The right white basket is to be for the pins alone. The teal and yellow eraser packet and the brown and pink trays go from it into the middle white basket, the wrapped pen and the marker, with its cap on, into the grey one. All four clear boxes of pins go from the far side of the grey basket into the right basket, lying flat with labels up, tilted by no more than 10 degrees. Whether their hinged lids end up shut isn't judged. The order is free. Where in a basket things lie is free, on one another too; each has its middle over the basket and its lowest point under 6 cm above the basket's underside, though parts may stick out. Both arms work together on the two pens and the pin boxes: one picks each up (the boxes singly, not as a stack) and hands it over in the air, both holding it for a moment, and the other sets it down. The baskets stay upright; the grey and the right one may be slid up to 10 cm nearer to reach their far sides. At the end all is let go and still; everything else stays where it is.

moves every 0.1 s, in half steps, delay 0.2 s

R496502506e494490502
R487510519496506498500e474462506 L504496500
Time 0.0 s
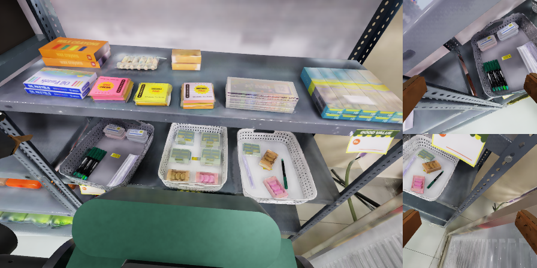C547 R622581294505563578590464523072e626570171 L387591338506561579582542461072e314582287

R477522536490512497500e453424519 L504496500
R466538553485514493500e433394537
R459558563481514491500e418376558
R451578566479512491500e406368583
R446600562477510490500e401372605
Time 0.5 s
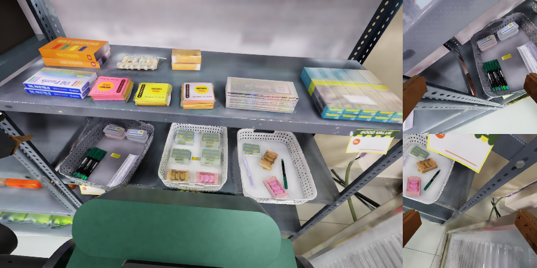C547 R615587306515568572591462518072e614552180 L387591338506561579582542461072e314582287

R446616552475508490500e401384626
R446626536475506490500e406406635
R451626518475504492500e411430633
R458612503477502494500e426454618
R471586494484500495500e444474588
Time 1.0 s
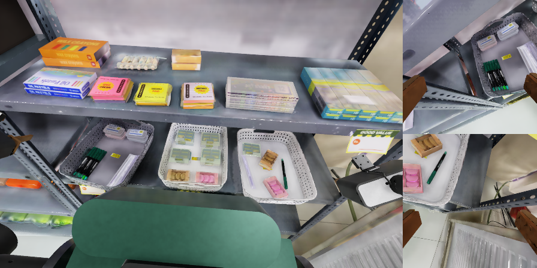C547 R600617320524580556589459520072e592525208 L387591338506561579582542461072e314582287

R483552491490500497500e468488551
R496520494e485496519
R500506496
hold
hold
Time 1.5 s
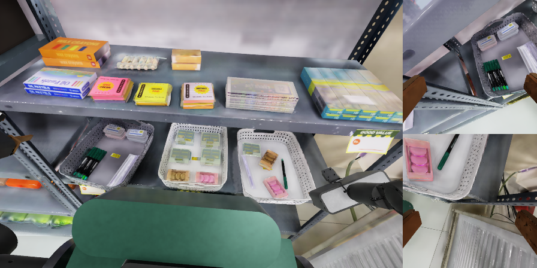C547 R595629319526583550588459522072e582519226 L387591338506561579582542461072e314582287

hold
R496504504500500502500e503498508
R486514523502498506500e505490538
R473528542503498512500e505484574
R462544557503500518500e506484610
R457558565503502520500e506490634
R455570565502504522500e505502650
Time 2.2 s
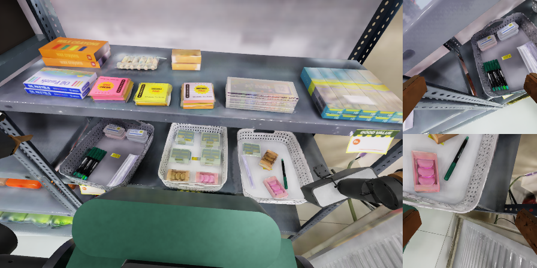C547 R590634328518583553591466522072e583518240 L387591338506561579582542461072e314582287

R452580562502506524500e507516656
R456580553504506524500e507530648
R463580543502508522500e512538637
R470572532501508518500e506542616
R477558520501506512500e502538586
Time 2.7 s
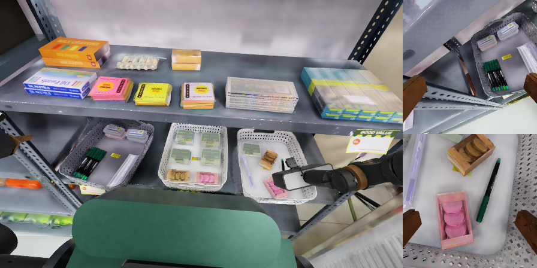C547 R577654345502583556598487516072e585521275 L387591338506561579582542461072e314582287

R488536507499504508500e502524550
R496514500e501508516
hold
hold
hold
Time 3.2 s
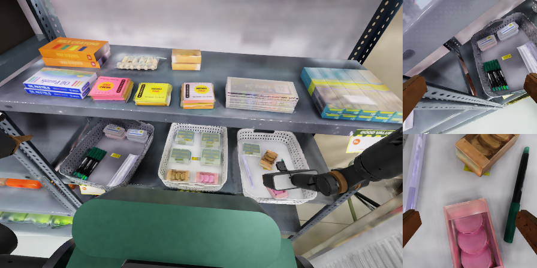C547 R574661348498582557599494512072e585527291 L387591338506561579582542461072e314582287

hold
R502510500502502500500
R502520502506504500500
R502524502506502500500
R502526500504502500500
R502524502
R500524504502500500500
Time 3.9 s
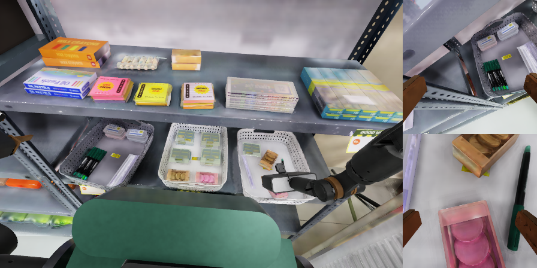C547 R574666349499579561599493510072e582531296 L387591338506561579582542461072e314582287

R500520504
R500518500
R500512502
R500508502
R500504502500502502471
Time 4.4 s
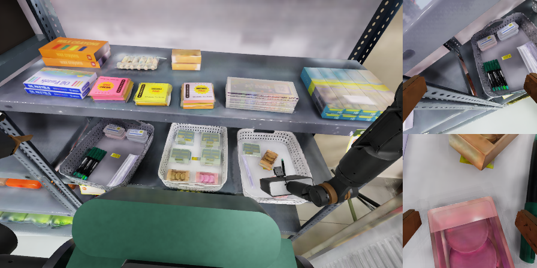C547 R574671350499579561599493510072e579536302 L387591338506561579582542461072e314582287

R500502500500502502471
R500500500500500500481
R500500500500500500488
R500500500500500500488
R500500500500500500488
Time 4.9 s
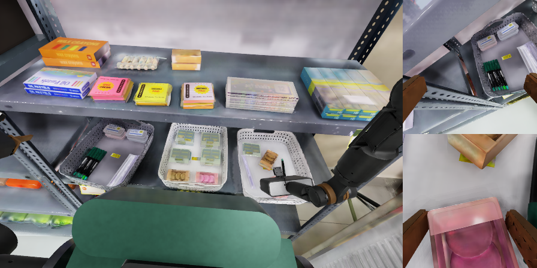C547 R575671350499579561599494509056e580534299 L387591338506561579582542461072e314582287

R500482500
R502466502500502498490
R507448508500508498490
R509436511498512500490
R509436517498514500490
R511440517498514498490
R507466510500508498490
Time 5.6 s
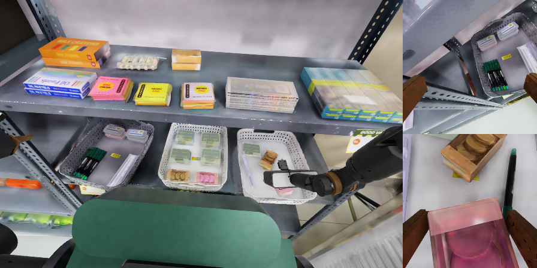C547 R577659351505581558600494500056e580527289 L387591338506561579582542461072e314582287

R500490504
hold
hold
hold
R496498506e500500502
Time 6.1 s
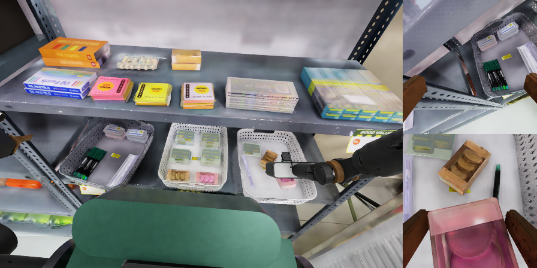C547 R577654353508581558600493497056e577524283 L387591338506561579582542461072e314582287

R489496521504498500490e494504506
R477492540510494497490e485508513
R462488557512492497490e475514518
R449484568514492497490e470516522
R436482579518490495490e464522527
R422482584520490497490e458528529
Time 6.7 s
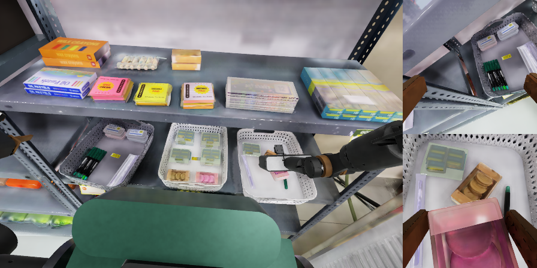C547 R570651365507575566600491501056e573527286 L387591338506561579582542461072e314582287

R408480583520488497490e456530529
R396480580520490499490e452534530
R387484572520492501490e450538530
R380486563518492501490e448542528
R375492549514494501490e448544524
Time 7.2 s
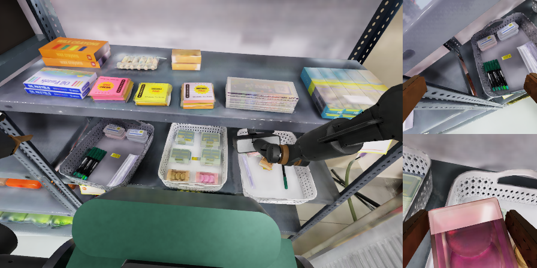C547 R545645388502560580599487507055e561535293 L387591338506561579582542461072e314582287

R374498535512496503490e447546522
R379504519508500505490e449546518
R386510504504502504490e451546514
R391518492500502506490e453544509
R401524483494504506490e456542507
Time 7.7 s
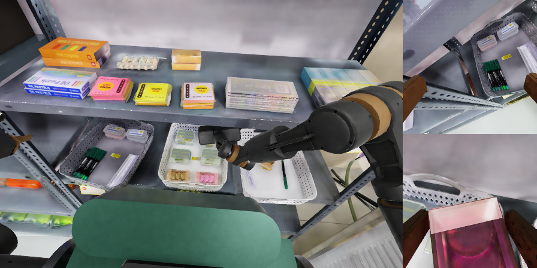C547 R510644397500551586599490506055e547548299 L387591338506561579582542461072e314582287

R410528475492506507490e460540505
R421530466490504505490e466536502
R433532463488504505490e470530498
R443528464488504505490e474526498
R455524467488502503490e480520497
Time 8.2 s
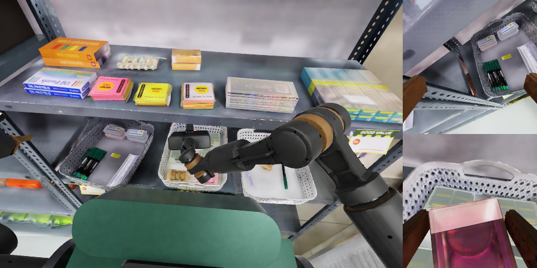C547 R491651390501558582600495502055e538557300 L387591338506561579582542461072e314582287

R468518474492502503490e486514499
R481510485e492510499
R494504494e496504500
hold
hold
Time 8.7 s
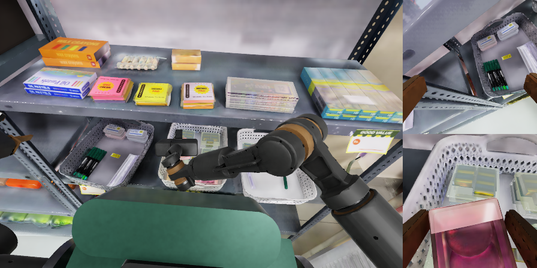C547 R483655385502562578600497501055e535561301 L387591338506561579582542461072e314582287

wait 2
R500510502492500499490
R500520506486500499490
R501522508486502501490
R501522508486502499490
R498524506488500499490
R499524508492500501490
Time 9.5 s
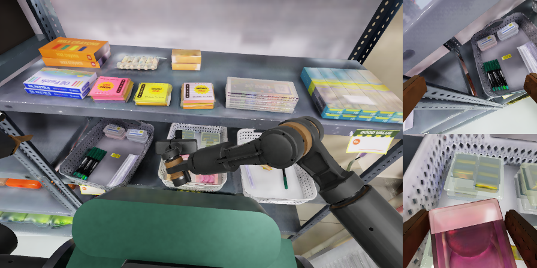C547 R483659386503570571600495501055e537564305 L387591338506561579582542461072e314582287

R500518506
R500512504
R500506502498500500517
R500502500498500500517
R500500500500500500510
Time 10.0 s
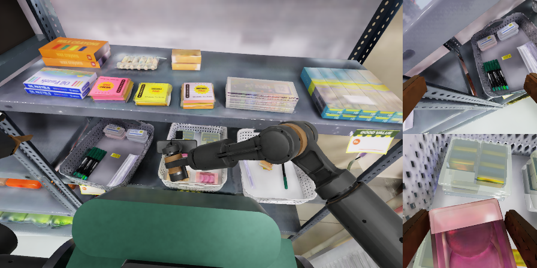C547 R483663387503573568600495501060e539567309 L387591338506561579582542461072e314582287

hold
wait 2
R500486496502498500500
R499470492
R502454494510492503500
R500444494518484505500
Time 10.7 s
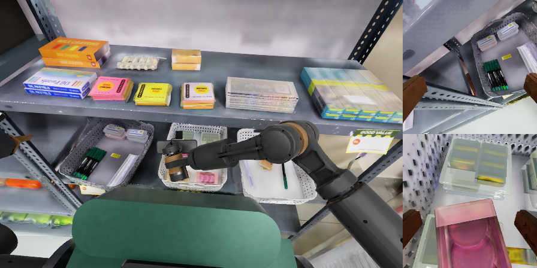C547 R483659386500572569600496503071e539563305 L387591338506561579582542461072e314582287

R506442498520482503500
R504442500522482504500
R506468500514490501500
R504490502
hold
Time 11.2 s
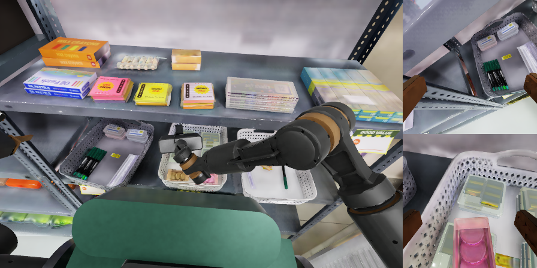C547 R483647385489560579599499515071e540552298 L387591338506561579582542461072e314582287

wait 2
R526504504498506500500e506496504
R595512511496524502500e525484508
R675520511492544503500e545470513
R736524495490560503500e561460514
R767518470490570505500e573456511
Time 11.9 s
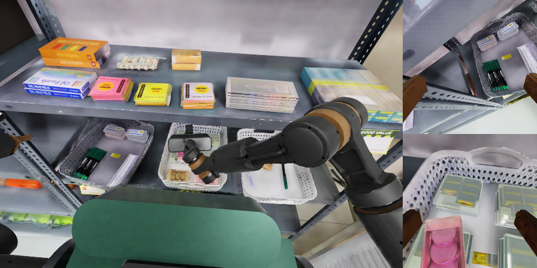C547 R503651386502563577600499498071e545548298 L387591338506561579582542461072e314582287

R766516442490570505500e579454506
R735508425494564502500e572460503
R681504425496552500500e558470500
R606502446496532500500e536482497
R537500481498512500500e514492499
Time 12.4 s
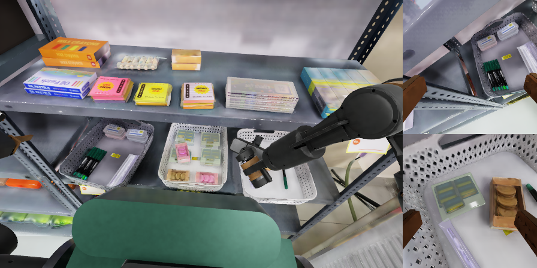C547 R568654371543568559581500441071e561539300 L387591338506561579582542461072e314582287

R506500498
hold
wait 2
R502510502500498502500
R502518506
R506520506
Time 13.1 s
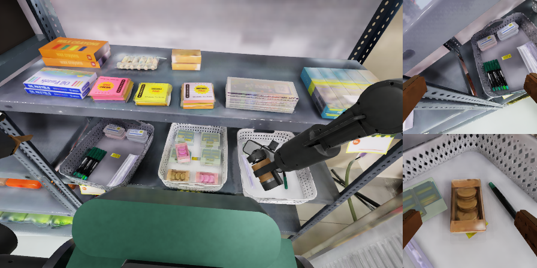C547 R572655369545569556578500437071e564538300 L387591338506561579582542461072e314582287

R506522506500498500500
R504524506
R504522506498498500500
R504522506
R507522508500498500500
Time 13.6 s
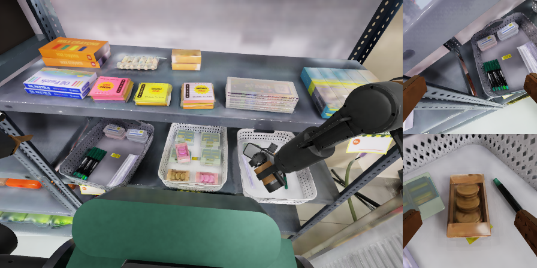C547 R574661370544570556579500438071e563541303 L387591338506561579582542461072e314582287

R506524506
R506524506498498500500
R504522506
R504522506
R504522506500498502500
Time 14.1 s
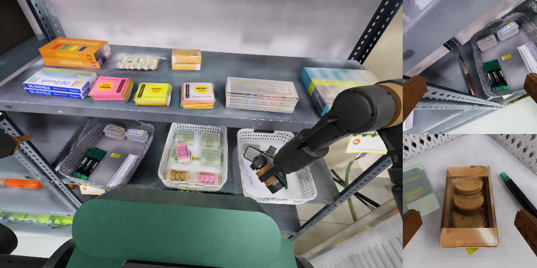C547 R575667372543570557580500440071e563545307 L387591338506561579582542461072e314582287

R504522506
R506518506
R504516504
R502512502
R502508502
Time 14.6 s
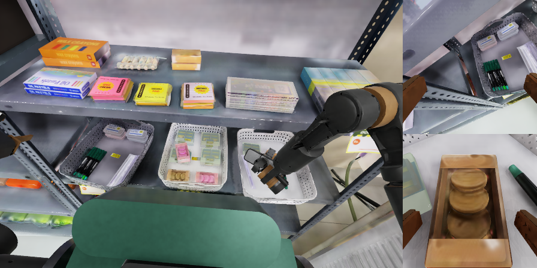C547 R576672374542571557580501440071e563549310 L387591338506561579582542461072e314582287

R502504502500500500473
R500500502500500500473
R500500500500500500482
R500500500500500500492
R500500500500500500492
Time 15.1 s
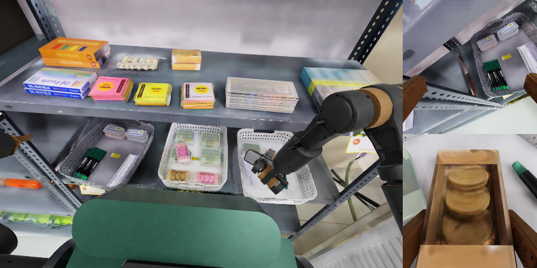C547 R577673374542571557580501441051e563550311 L387591338506561579582542461072e314582287

R500500500500500500492
R496488496
R492476495
R484460497504502496490
R480450499506502494490
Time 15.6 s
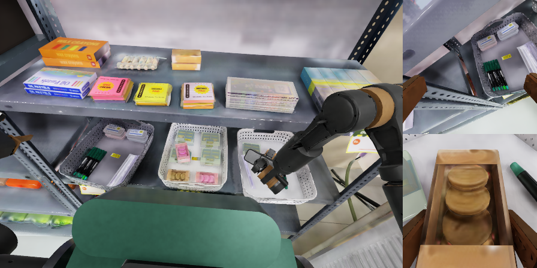C547 R576671374542571557580501440051e562548309 L387591338506561579582542461072e314582287

R472442502505502492490
R468436504507504491490
R466438506507504491490
R468438506507502491490
R470450506506502494490
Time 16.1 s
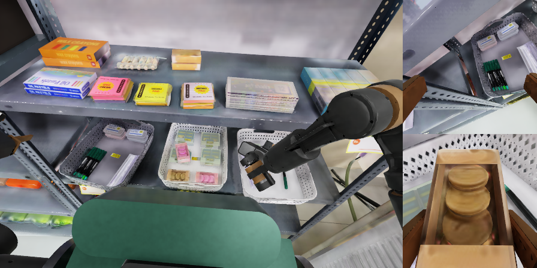C547 R569655374550564559578497437051e558543302 L387591338506561579582542461072e314582287

R476458506506504494490
R486478503
R496496500
hold
hold
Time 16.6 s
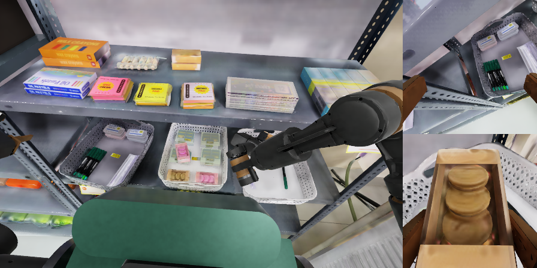C547 R564647375554559560576497435051e555541298 L387591338506561579582542461072e314582287

R490500507500496500490e498500498
R464500523502484504490e494500494
R431502537505470508490e487500489
R405504541503460510490e479500484
R384510535499452510490e474502480
R375516519496448506490e472504480
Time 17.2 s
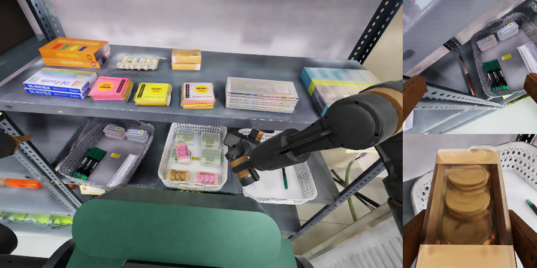C547 R546648383532561573591503458051e551541295 L387591338506561579582542461072e314582287

R380524499490448503490e472506478
R394532480486450499490e472504478
R415536466484456495490e474506480
R439536460483464491490e479506482
R462528469487474491490e483504487
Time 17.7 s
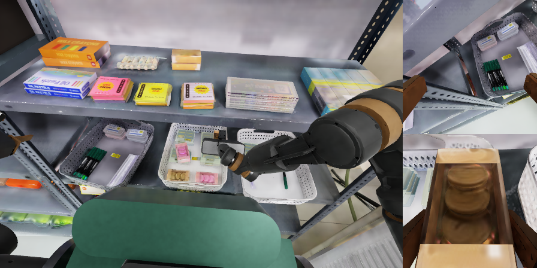C547 R519655380499569572600502500051e546542291 L387591338506561579582542461072e314582287

R480518479492486495490e491502493
R495504492e498500496
hold
hold
hold
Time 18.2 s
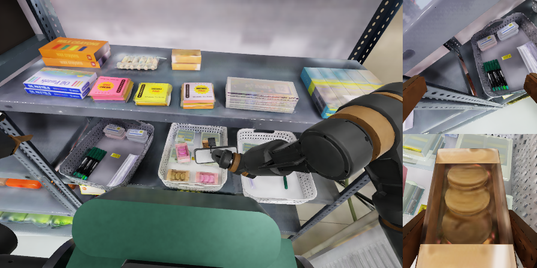C547 R513659375493574567599498513051e543543289 L387591338506561579582542461072e314582287

hold
R500508502
R500516504502500500490
R500520502
R500520500502500502490
R498516500e512508523
R500514500
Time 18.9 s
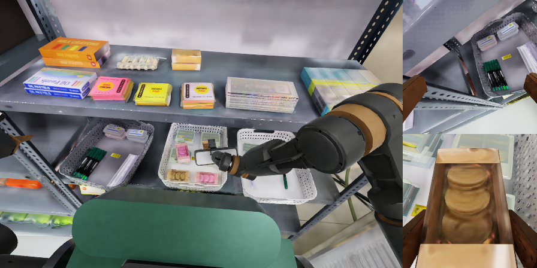C547 R514662376493572569599497513051e544545292 L387591338506561579582542461072e314582287

R500508500500500500516
R500502500500500500516
R500500500500500500510
hold
hold
